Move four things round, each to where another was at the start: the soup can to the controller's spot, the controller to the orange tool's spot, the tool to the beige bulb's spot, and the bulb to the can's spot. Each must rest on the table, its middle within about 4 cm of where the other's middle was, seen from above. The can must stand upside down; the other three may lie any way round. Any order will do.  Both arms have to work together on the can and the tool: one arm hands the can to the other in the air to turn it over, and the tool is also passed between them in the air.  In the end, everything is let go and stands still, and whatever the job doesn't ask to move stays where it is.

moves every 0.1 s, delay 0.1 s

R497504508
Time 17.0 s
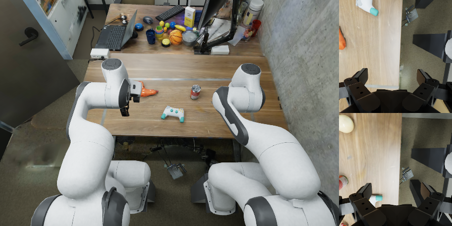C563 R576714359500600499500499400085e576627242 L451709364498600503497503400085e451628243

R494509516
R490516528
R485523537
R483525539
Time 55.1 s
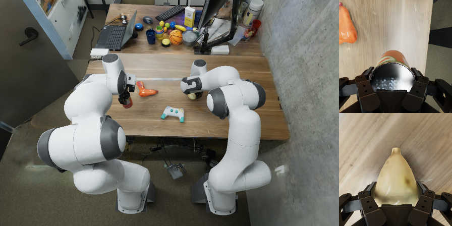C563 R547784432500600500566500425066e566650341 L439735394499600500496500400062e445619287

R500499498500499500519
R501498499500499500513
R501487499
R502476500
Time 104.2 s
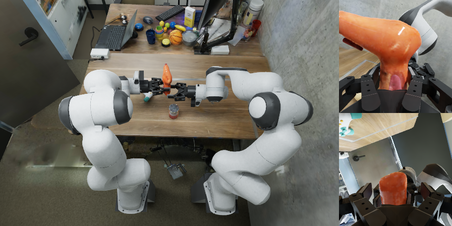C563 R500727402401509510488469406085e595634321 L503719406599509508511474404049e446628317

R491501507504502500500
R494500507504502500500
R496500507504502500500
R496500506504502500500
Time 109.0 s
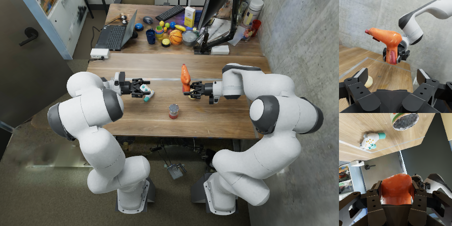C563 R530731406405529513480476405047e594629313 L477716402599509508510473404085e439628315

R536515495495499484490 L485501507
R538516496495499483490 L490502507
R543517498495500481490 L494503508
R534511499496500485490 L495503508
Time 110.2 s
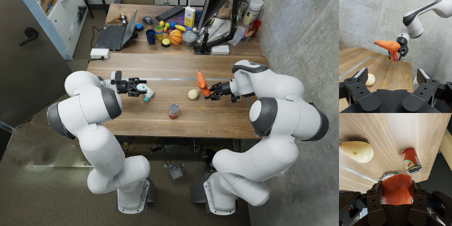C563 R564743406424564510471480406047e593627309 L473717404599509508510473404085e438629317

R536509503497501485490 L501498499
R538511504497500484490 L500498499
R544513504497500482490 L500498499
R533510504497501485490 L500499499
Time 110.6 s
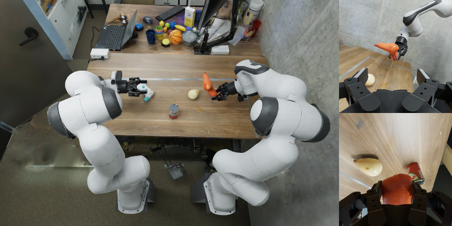C563 R574745406431572509469482406047e593627309 L473717404599509508510473404085e438629317

R534510505497501485490 L500499499
R536512506497501484490 L500499499
R542514507497501482490 L500499499
R532511507497501486490 L500499499
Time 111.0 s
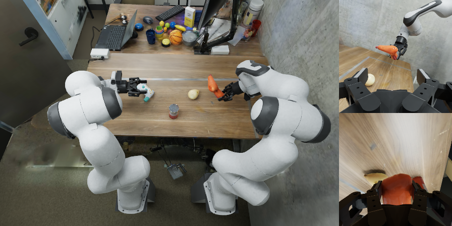C563 R585748406442581507467485407047e594627309 L473717404599509508510473404085e438629317

R534512507498501486490 L500499499
R537514508498501485490 L500499499
R544517510497501483490 L500499499
R533515510498501488490 L500499499
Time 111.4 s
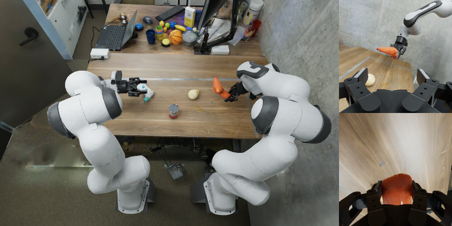C563 R598751405456590505465488407047e594627309 L473717404599509508510474404085e438629317

R534516512498501488490 L500499499
R537518512498501486490 L500499499
R543520513498501484490
R532516513498501487490
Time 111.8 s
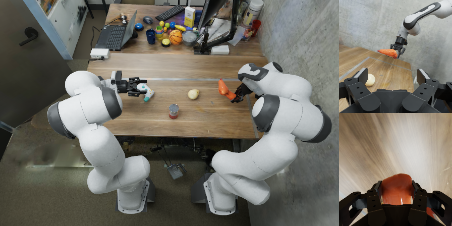C563 R610754406468595504463491407047e596628311 L473717404599509508510474404085e438629317

R533518513499501487490
R536520513499501486490
R541523513499501484490
R531519513499501488490
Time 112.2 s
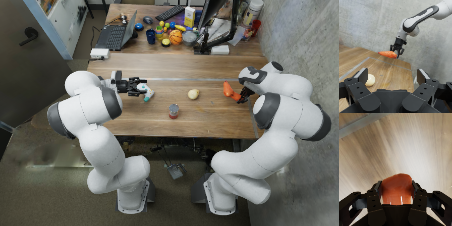C563 R619758406479598502463494407047e598630313 L473716404599509508510474404085e438629317

R529524513499501489490
R530529514499501489490
R534535514499501487490
R525529514500500490490
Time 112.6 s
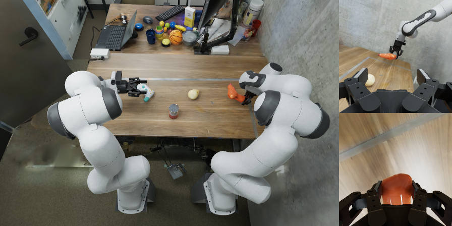C563 R630765406491600500462496408047e601633317 L473717403599509508510474404085e438629317

R518534514500500492490
R512534514501500494490
R510534513501501494490
R508532513501501495490
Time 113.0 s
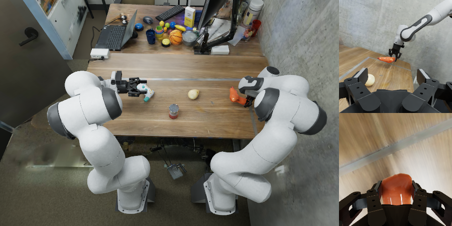C563 R635772407495600499462498408047e603637321 L473716403599509508510474404085e438629317

R507528512501500495490
R506520512501500496490
R504517512501500496490
R503514512501500497490
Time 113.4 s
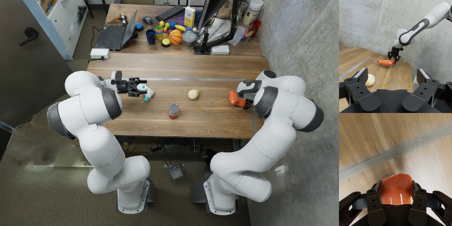C563 R636780407497600499462498408047e605641325 L473716403599509508510474404085e438629317

R502514512501500497490
R501514512502500497490
R501515511502500497490
R501514511502501497490
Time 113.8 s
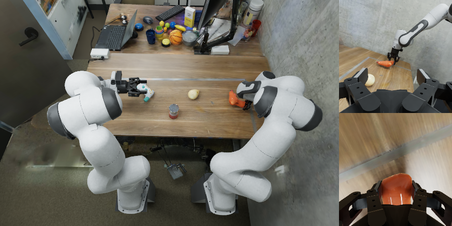C563 R637782407498600499462498408047e606642327 L473716403599509508510474404085e438629317

R501514510501501497490
R501511510501500497490
R501508511501500497490
R501506511502500497490
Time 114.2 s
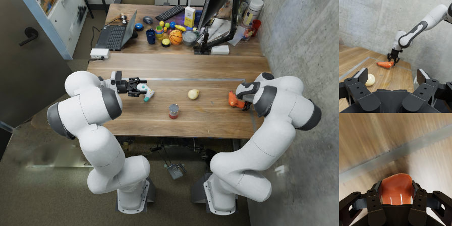C563 R637785407498600499461498408047e606643328 L473717403599509508510474404085e438629317

R501505511502500497490
R501505510502500497490
R501505510501500497490
R500505509
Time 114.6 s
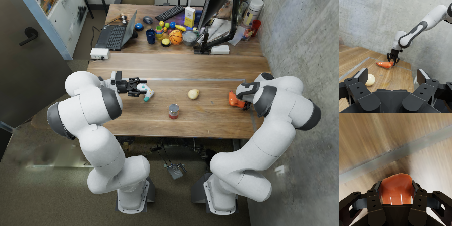C563 R637785408499600499462499408047e606644328 L473717403599509508510474404085e438629317

R500504507
R500502504
hold
R502499499
